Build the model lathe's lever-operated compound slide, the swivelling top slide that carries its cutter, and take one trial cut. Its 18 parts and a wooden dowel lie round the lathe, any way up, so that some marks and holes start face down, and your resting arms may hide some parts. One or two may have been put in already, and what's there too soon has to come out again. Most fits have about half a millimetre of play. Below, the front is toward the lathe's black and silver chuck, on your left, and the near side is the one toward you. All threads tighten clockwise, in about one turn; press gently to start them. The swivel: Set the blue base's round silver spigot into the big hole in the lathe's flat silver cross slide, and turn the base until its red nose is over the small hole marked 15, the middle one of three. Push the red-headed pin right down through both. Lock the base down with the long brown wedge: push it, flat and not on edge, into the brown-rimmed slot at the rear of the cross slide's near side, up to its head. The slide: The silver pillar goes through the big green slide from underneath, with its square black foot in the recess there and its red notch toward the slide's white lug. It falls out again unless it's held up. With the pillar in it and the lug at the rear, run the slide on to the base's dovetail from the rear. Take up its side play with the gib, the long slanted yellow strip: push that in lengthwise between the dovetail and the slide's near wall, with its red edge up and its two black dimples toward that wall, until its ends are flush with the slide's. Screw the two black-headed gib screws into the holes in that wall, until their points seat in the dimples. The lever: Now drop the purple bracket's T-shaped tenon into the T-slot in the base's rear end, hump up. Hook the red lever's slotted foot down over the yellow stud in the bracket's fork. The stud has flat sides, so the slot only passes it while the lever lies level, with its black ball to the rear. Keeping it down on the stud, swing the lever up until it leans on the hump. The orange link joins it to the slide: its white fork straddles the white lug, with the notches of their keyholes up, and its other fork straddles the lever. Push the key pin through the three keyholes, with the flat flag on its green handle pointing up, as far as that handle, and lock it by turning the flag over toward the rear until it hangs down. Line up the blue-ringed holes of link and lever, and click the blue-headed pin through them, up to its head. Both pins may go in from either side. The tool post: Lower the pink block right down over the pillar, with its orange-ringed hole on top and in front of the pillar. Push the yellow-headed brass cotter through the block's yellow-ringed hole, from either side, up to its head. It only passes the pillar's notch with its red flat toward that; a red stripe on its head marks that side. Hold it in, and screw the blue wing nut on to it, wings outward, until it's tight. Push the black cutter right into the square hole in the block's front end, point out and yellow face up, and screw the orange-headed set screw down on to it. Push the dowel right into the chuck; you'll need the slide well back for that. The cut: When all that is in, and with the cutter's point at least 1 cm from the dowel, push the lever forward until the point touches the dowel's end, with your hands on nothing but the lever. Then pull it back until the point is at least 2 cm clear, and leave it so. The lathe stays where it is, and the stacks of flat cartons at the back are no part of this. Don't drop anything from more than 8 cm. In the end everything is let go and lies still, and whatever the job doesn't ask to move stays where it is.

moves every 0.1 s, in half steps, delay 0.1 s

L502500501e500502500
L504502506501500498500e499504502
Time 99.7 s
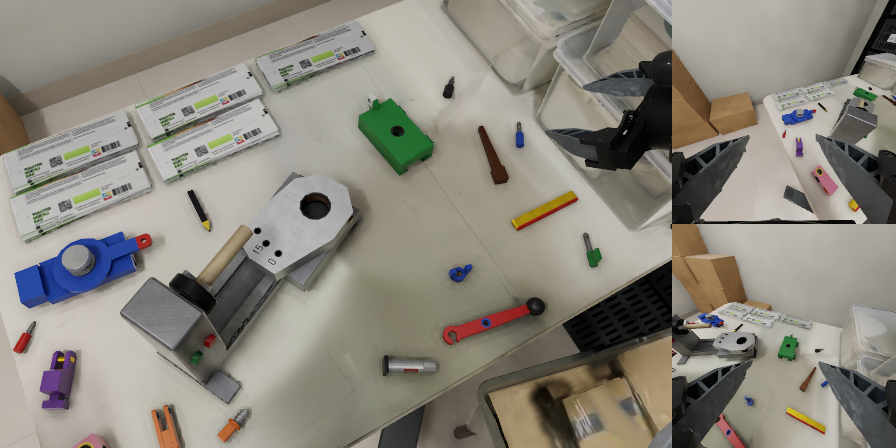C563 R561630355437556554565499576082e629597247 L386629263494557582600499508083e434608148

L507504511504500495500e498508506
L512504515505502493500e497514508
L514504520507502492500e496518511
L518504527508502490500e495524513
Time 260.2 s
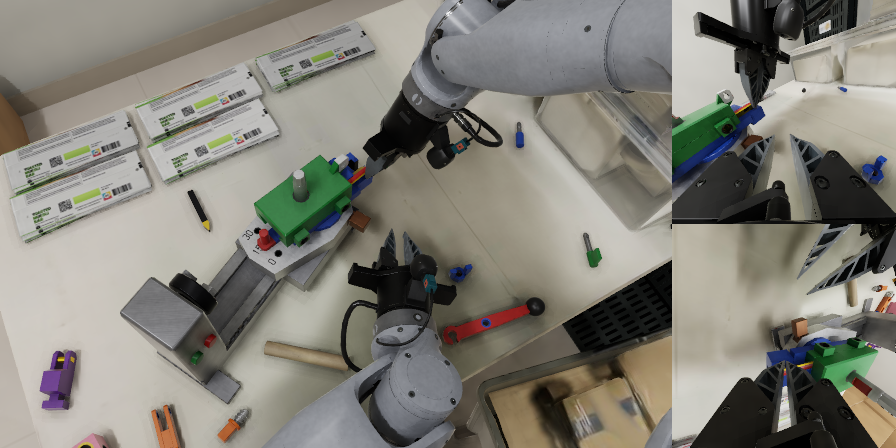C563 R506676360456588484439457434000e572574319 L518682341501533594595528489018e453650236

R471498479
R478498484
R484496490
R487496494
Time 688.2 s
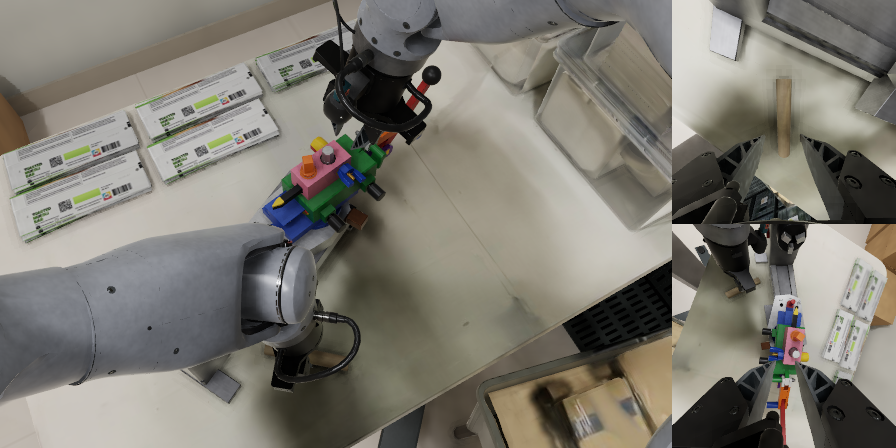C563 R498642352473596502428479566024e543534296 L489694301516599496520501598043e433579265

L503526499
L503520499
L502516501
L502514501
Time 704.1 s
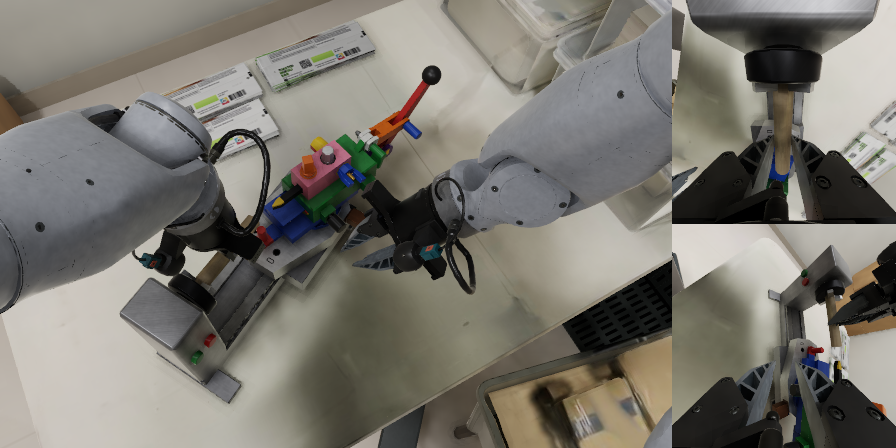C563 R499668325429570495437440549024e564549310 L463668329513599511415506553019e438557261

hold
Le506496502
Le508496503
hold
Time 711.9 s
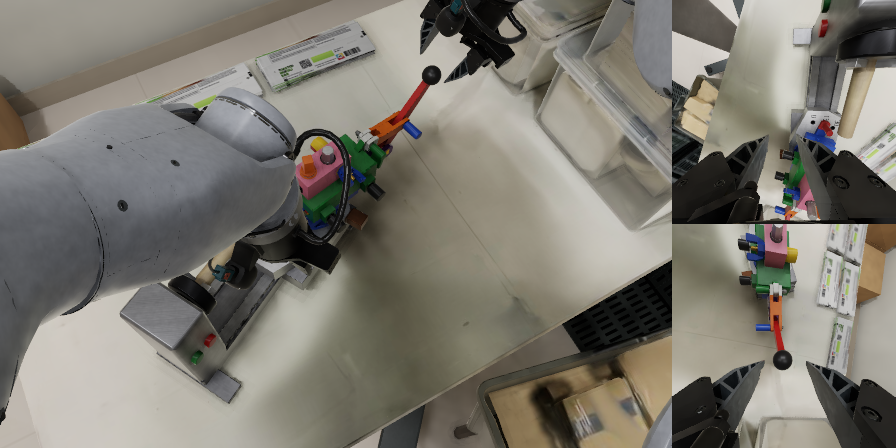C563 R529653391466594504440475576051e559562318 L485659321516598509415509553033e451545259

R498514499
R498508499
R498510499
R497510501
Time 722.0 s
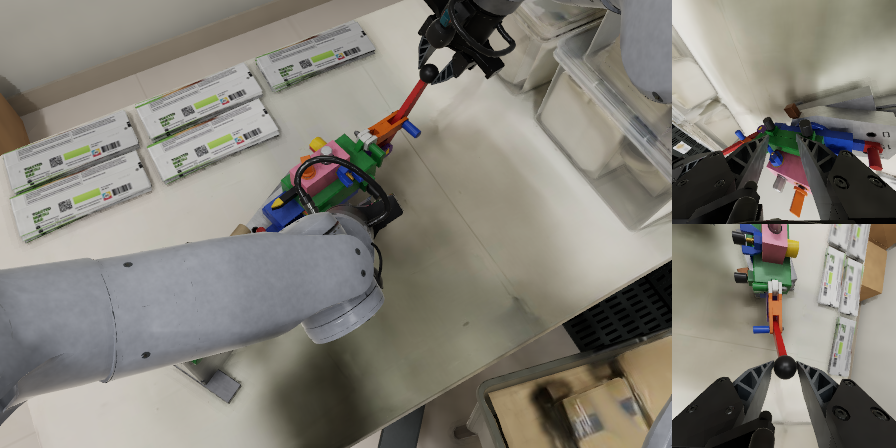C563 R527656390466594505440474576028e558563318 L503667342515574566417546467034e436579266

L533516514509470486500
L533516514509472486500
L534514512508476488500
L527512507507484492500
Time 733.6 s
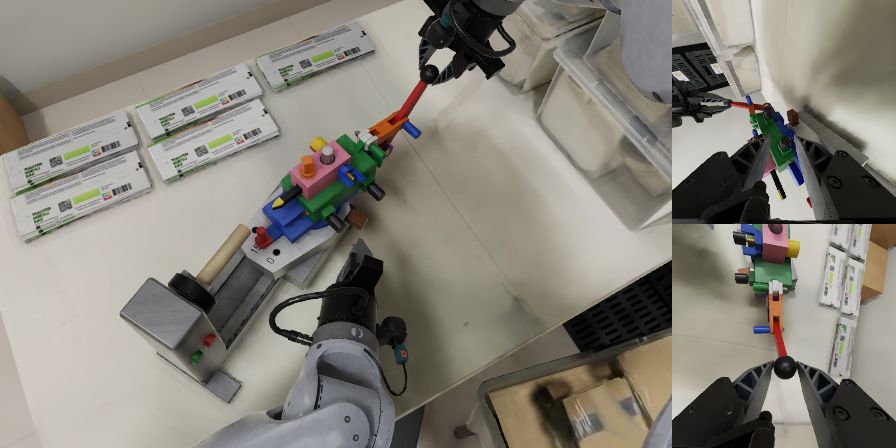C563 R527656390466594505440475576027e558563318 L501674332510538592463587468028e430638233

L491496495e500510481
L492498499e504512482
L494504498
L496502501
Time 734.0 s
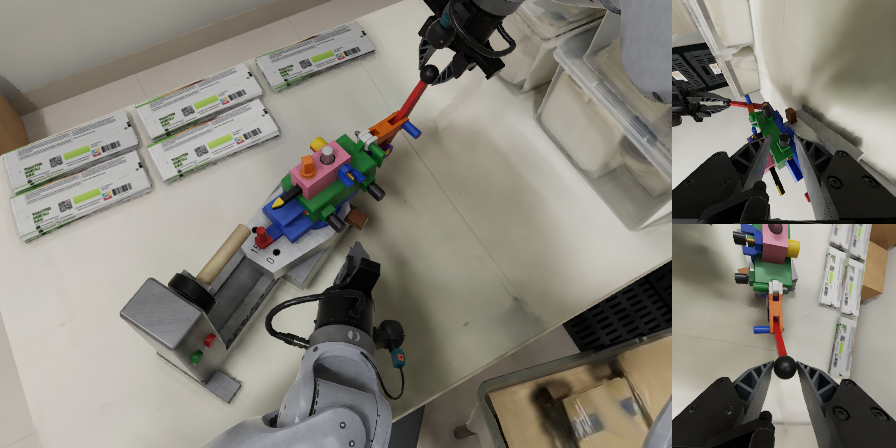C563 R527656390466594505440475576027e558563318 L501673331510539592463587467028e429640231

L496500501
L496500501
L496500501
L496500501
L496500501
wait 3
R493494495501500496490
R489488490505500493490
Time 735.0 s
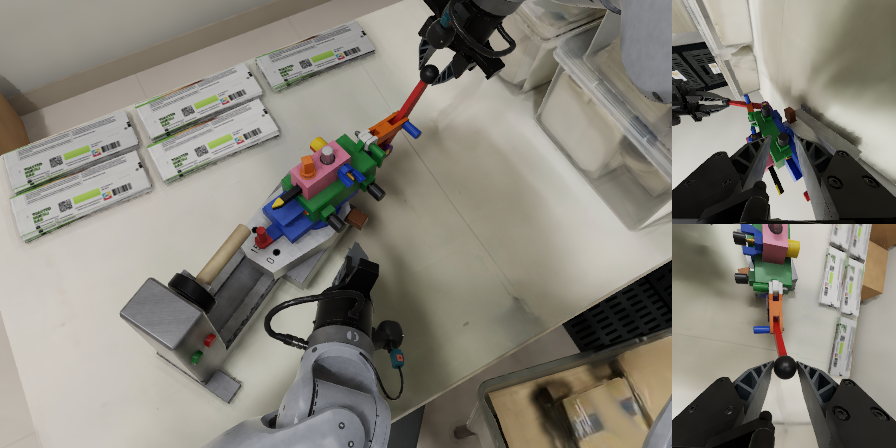C563 R527656390467594505440475576027e557562317 L500674331509539592463587467028e429640231

R482484485507498492490
R481484483506498494490
R486490487
R490494492
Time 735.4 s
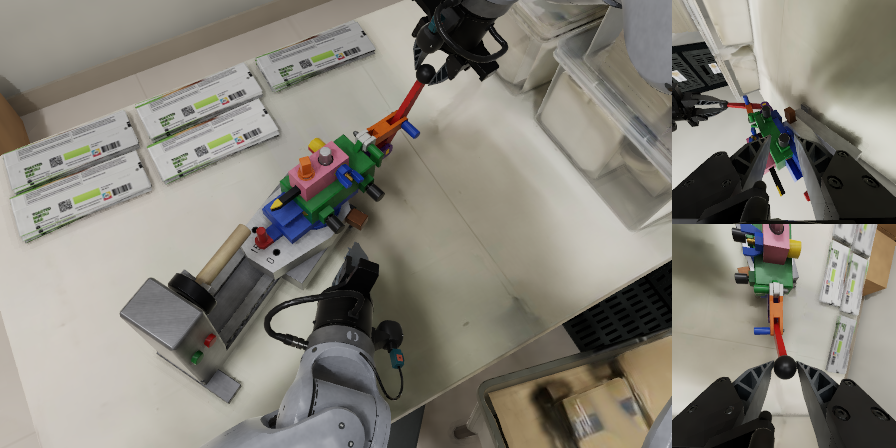C563 R525654388472595510439474575028e555556315 L500674331509539592463587467028e429640231

R495498496
R495500496
R495500496
R495500496
R495500496
R494500498
R496500499
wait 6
R489494490504500495490 L489474490496498501500
R479488482507500492490 L479448480491498501500
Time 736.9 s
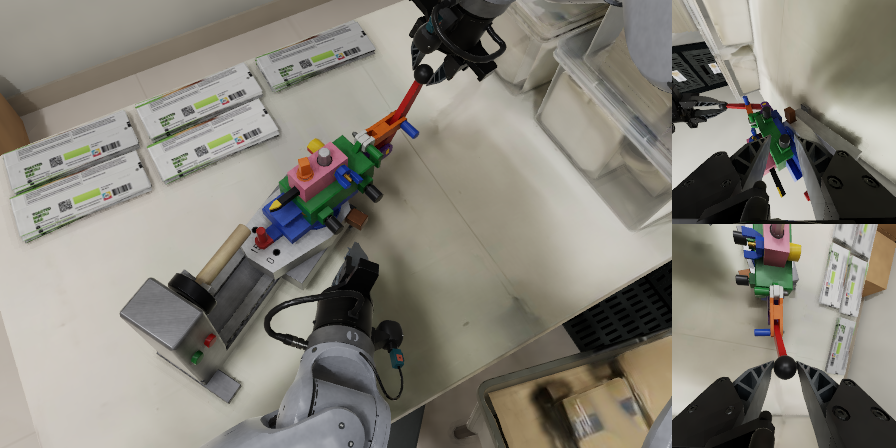C563 R525654388472596510438474574028e554555314 L500673330509540591463586465028e429639230

R481488483505498493490 L487452489
R479492480504498495490 L484454490496500499500e486494487
R476492479506498494490 L477448481492500499500e483490483
R476492479505498493490 L477442486494500498500
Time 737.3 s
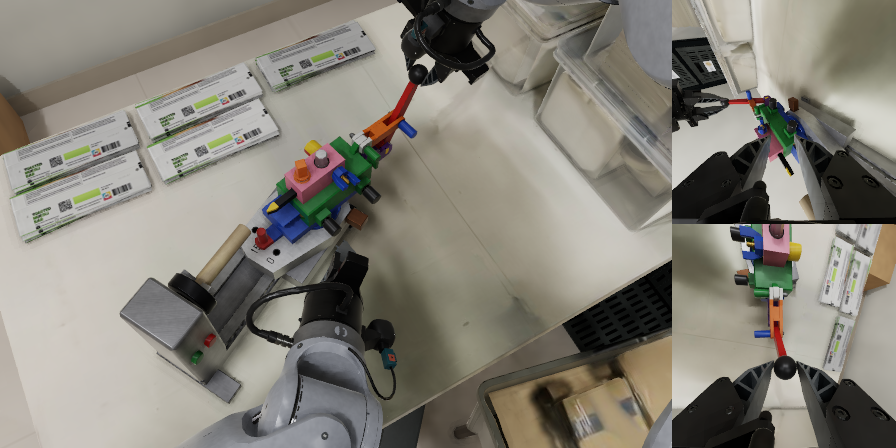C563 R522652386478596515437474574028e551550311 L496664327508545589463584460028e425636230

R473492476504498495490 L470446496494500500500
R469494472506498494490 L460444505494498500500
R473496474504498495490 L465448509496498501500
R471498473504496495490 L462456518496500501500
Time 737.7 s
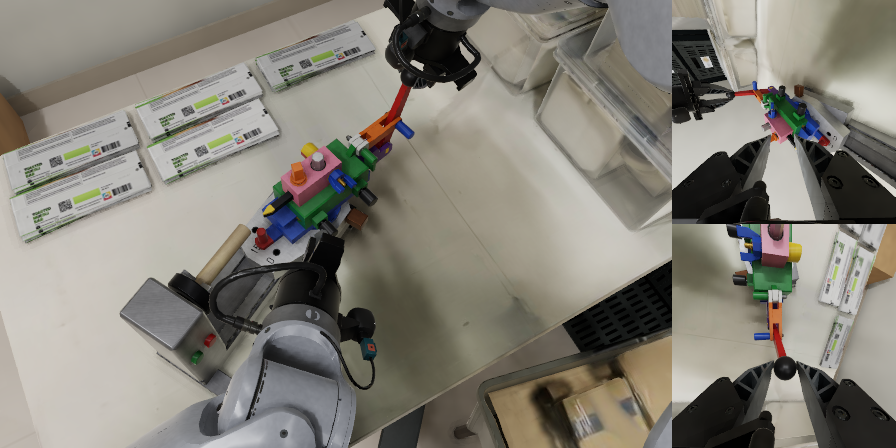C563 R519650383484597520436474573028e546545307 L489654326507550586464582455028e420631229

R468500470505496493490 L454458528494500500500e484478503
R469500472502496494490 L454464528496498501500
R469502472501496496490 L461470527496498501500
R471504473501498496490 L466478524494498500500
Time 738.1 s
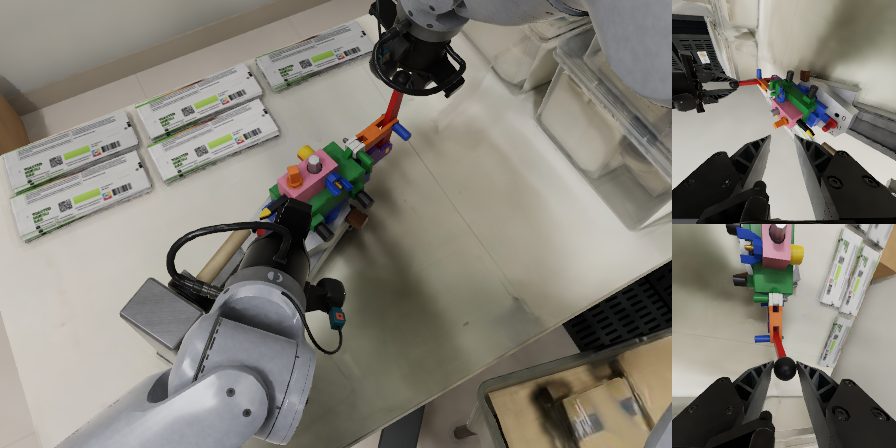C563 R516649380489596525435474571027e542542304 L481646330507554584464580452028e417627230

R473506476501498498490 L468476525
R474506476500496500490 L474482519497500501500
R474506476500496500490 L480488514496500501500
R474506476 L485490512
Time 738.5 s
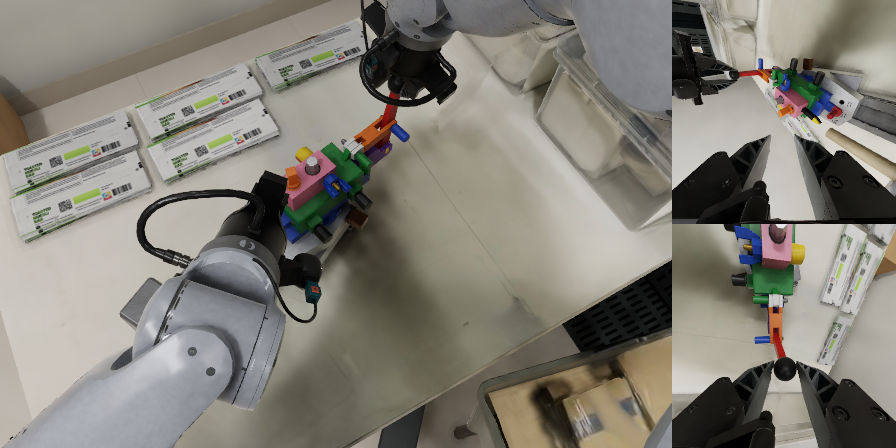C563 R515649379492596528434474571027e539541302 L476643334507557582464578449028e416624231

R471508475497496501490 L494494506
R469508472498496499490
R467510472
R467510472497496501490
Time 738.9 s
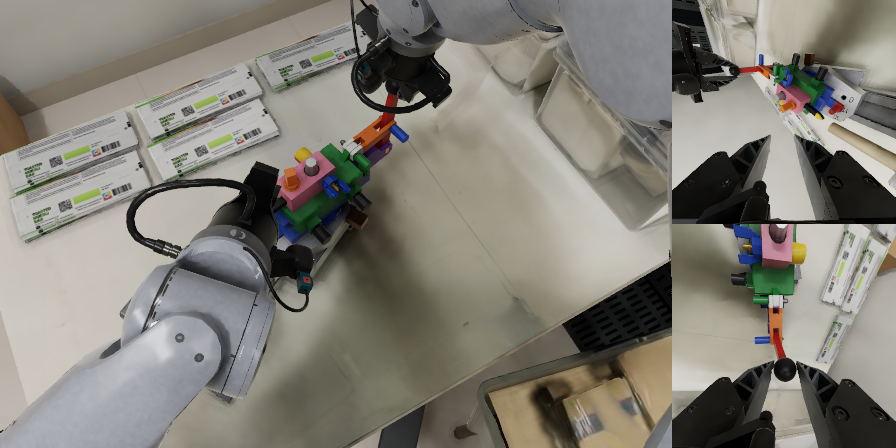C563 R514649378495595530434474570027e537540300 L474642336506557582465578448028e415623232

R469510472
R499500497504500495491
R502498501506502496500
R500500500500500500500
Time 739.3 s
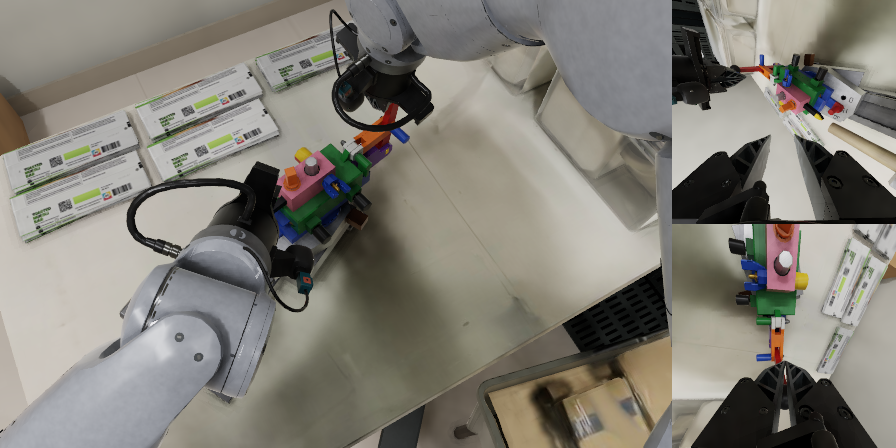C563 R508651373494596528432475569000e535540299 L474642336506557582465578448028e415623232

R500500500500500500500
R504498506
R504498506
R507498505
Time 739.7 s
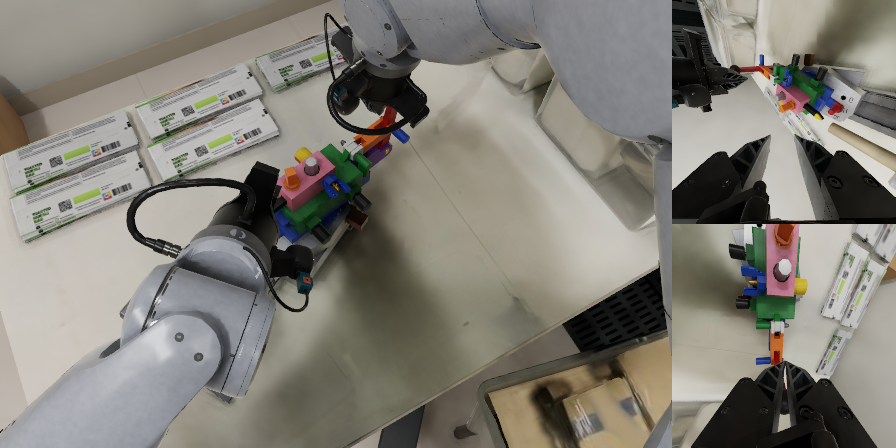C563 R507651372493596527432475569000e535540299 L474642336506557582465578448028e415623232

R506498506
R507498505
R507498505
R506498506503500499540
R506498506503500499540
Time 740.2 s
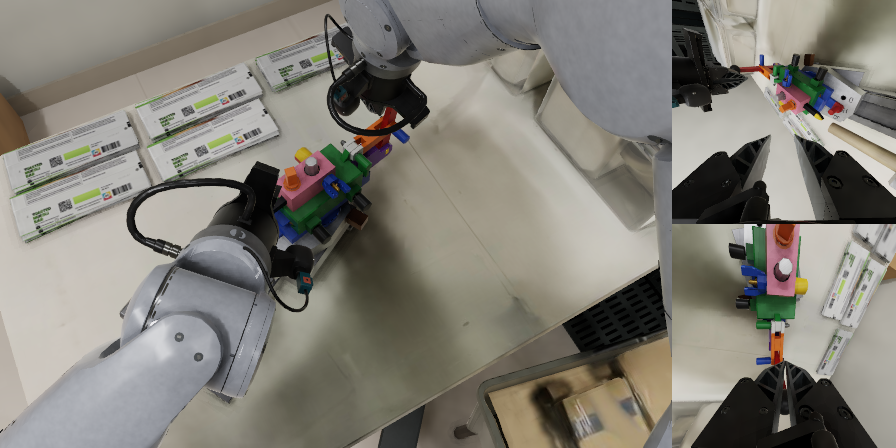C563 R507651372493596528432475569005e535540299 L474642336506557582464578448028e415623232

R507498505501502498539
R507498505501502498520
R507498505501500498507
R504498506
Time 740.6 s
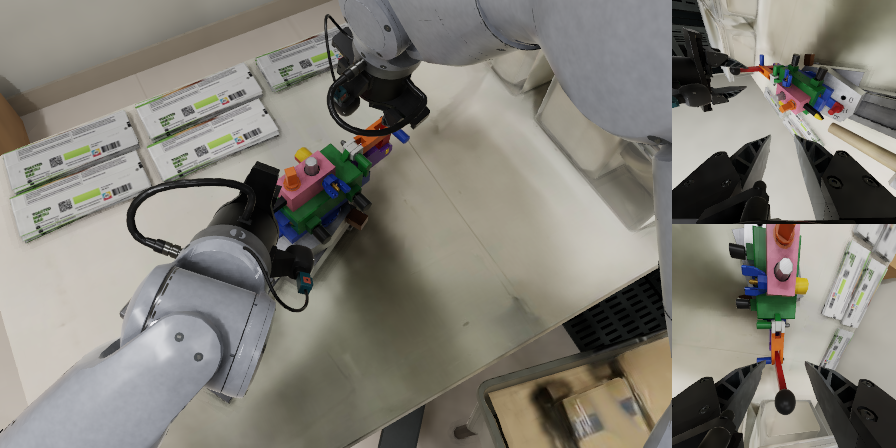C563 R507651372493596528432475569049e535540299 L474642336506557582464578448028e415623232

R504498506
R506498506
R514498513497500501500
R522498521494500504500
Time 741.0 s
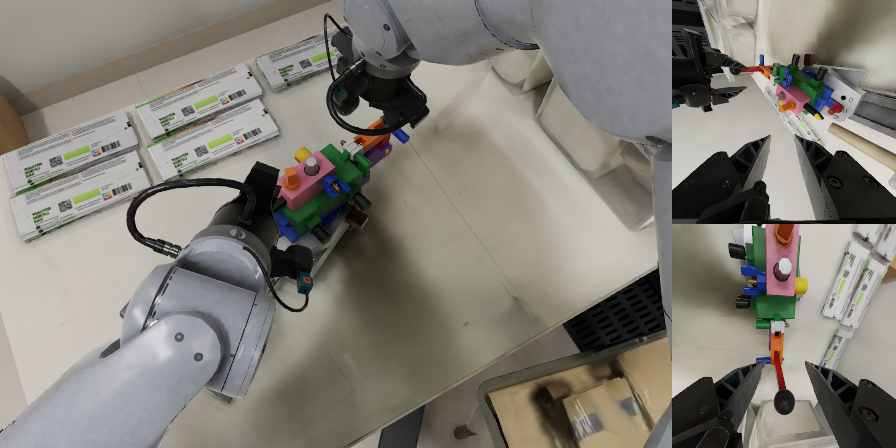C563 R507651372493596527432476569049e535541299 L474642336506557582464578448029e415623232

R533498528492502504500
R534500529492502504500
R524500521
R524500517497502501500
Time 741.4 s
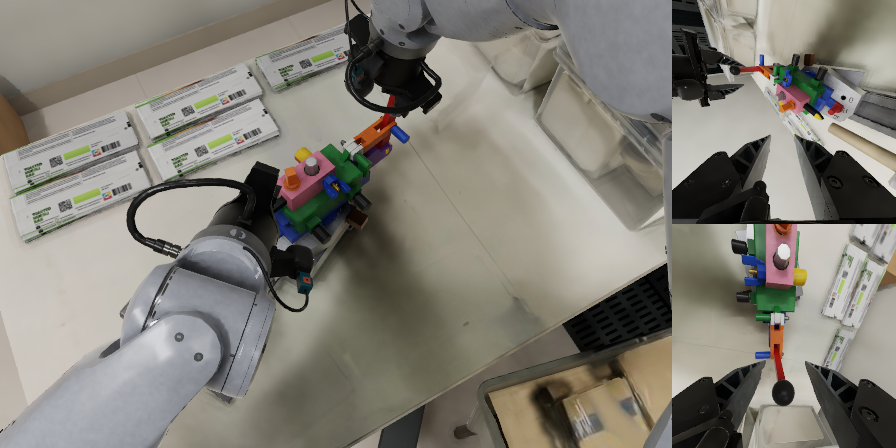C563 R510651375489597521433477570049e539543303 L474642336506557582464578448029e415623232

R522500516496502501500
R525500519496502501500
R516500514
R517500512
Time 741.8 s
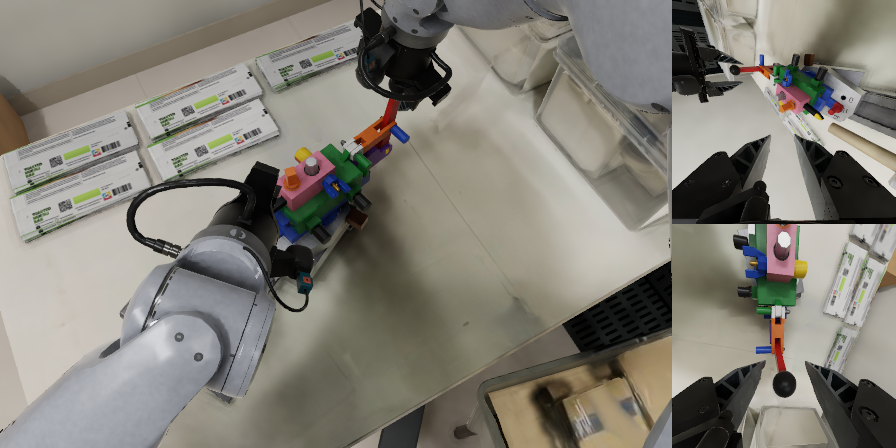C563 R512651377488598518433478571049e541545305 L474642336506557582464578448029e415623232

R517500512498502499500
R519500513
R518500515497502501500
R517500512
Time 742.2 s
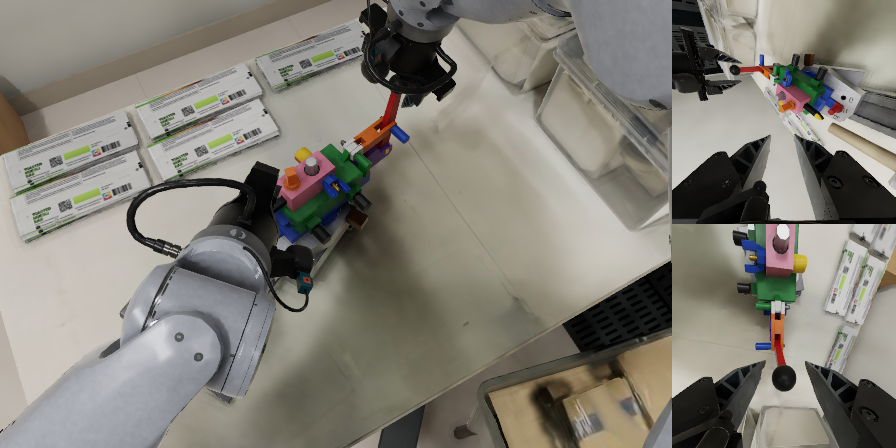C563 R514651379487598516433479571049e542546306 L474642336506557582464578448029e415623232

R517500512
R512500508
R511500506
R511500506
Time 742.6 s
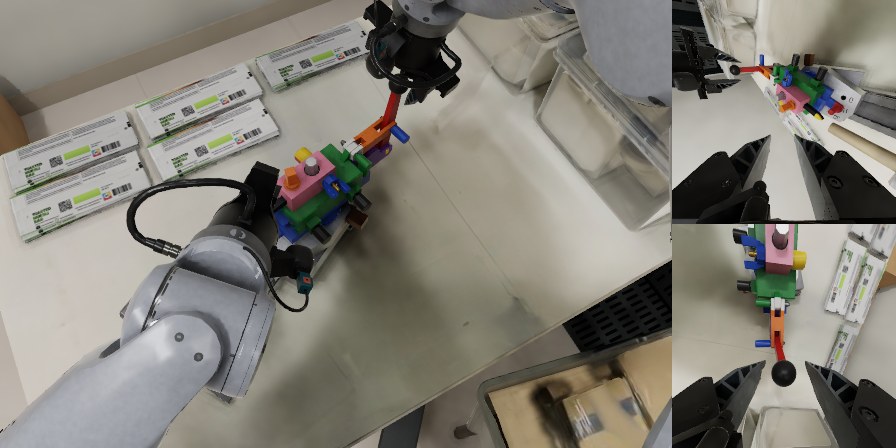C563 R515651380486598516434479572049e543547307 L474642336506557582464578448029e415623232

R511500506
R511498504
R509498503
R509498505
R509498505
R509498505
R509498503
R509498505
R507498505
R508500503
R507498505
R507498505
R508500503
R507500505
R507498505
R508498503
R507498505
R507498505
R509502505497500501490
R509502505496500501490
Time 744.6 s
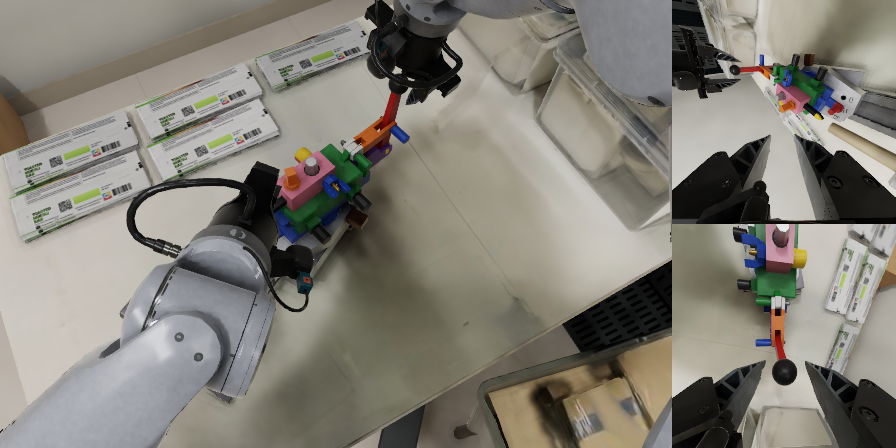C563 R515651380486598515433480572047e543547308 L474642336506557582464578448029e415623232

R509502505498500499460
R505502504500500500460
R503500503500502500474
R504500501500502500474
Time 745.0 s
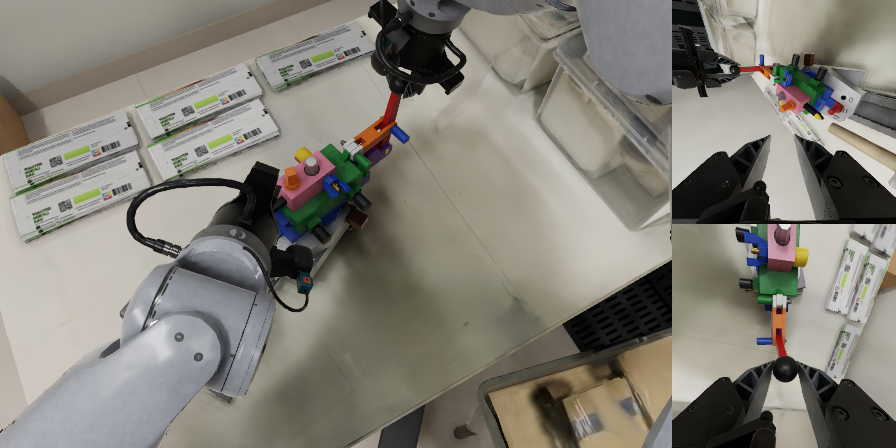C563 R516652380486598514433481572027e544548308 L474642336506557582464578448029e415623232

R504500501502500501474
R499500497503500497490
R496498494506500494490
R494498494507500492490
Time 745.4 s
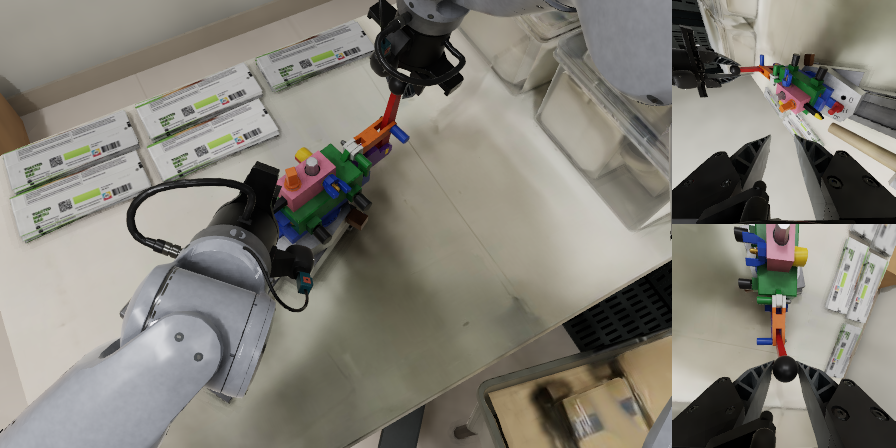C563 R516652380487598515434480572027e544547308 L474642336506557582464578448029e415623232

R496498494
R496500494
R494500494503500497490
R493500491504500495490
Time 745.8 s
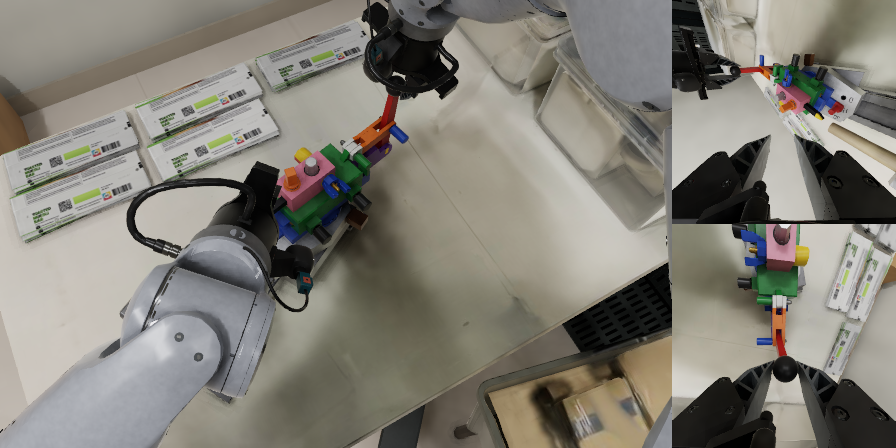C563 R515651379490598518433480572027e541546306 L474642336506557582464578448029e415623232

R491500490504498495490
R493502491
R493502491
R494502494
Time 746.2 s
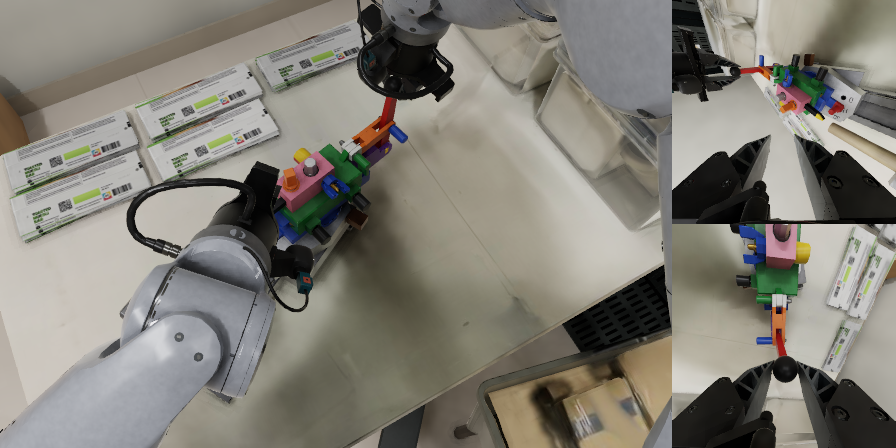C563 R514651379493598521433480571027e539545305 L474642336506557582464578448029e415623232

R494502494
R494502494
R494502494
R494504494
R494504494
R494502494
R496502494
R496502494
R496502494
R496502494
R499502497497500503490 L525516494496502505500
R502504501494500504490 L549532487492506512500
R502504501494500504490 L555528489492508510500
R503502503 L555526494493508508500
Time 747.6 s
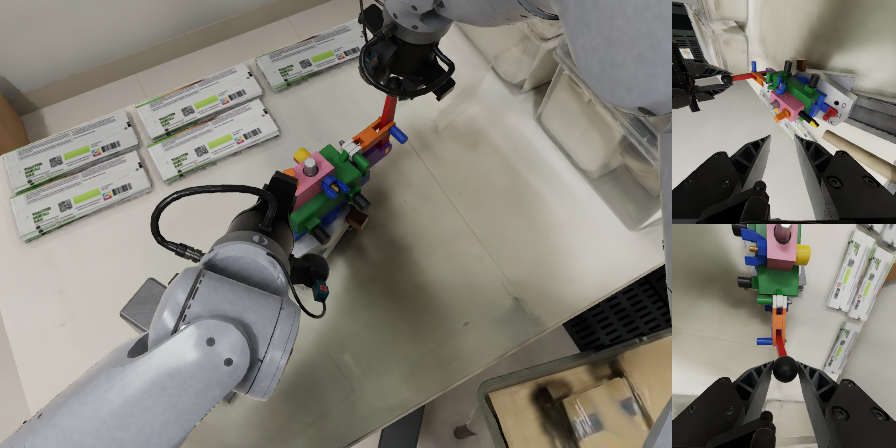C563 R515651379492598519433481571027e540545305 L478646334505561579460574446029e418623236

R504502506496500505490 L562534492490508511500
R506502506496500505490 L567536491490508511500
R505502504 L563536501492508512500
R504500501 L563542507490510511500e539484558
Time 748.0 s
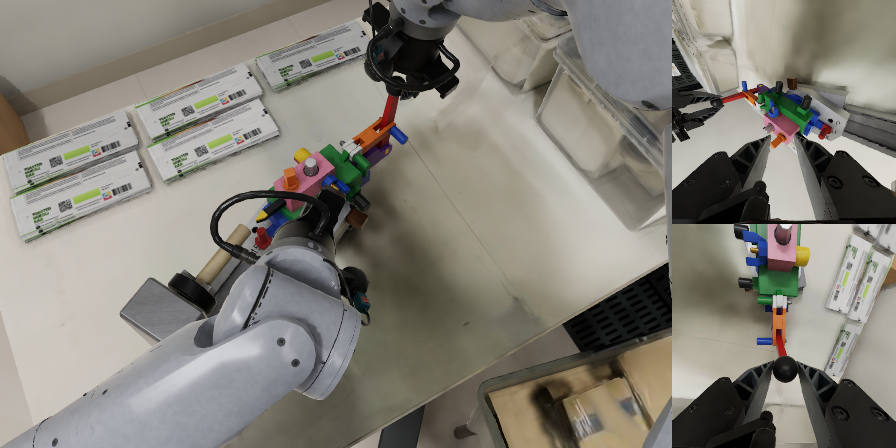C563 R515652379489598516433481572027e542546307 L488653333502566575451566443029e423623244

L561540508490508511500e538478556
L549536523491508514500
L546538533491508514500
L539538535492508512500
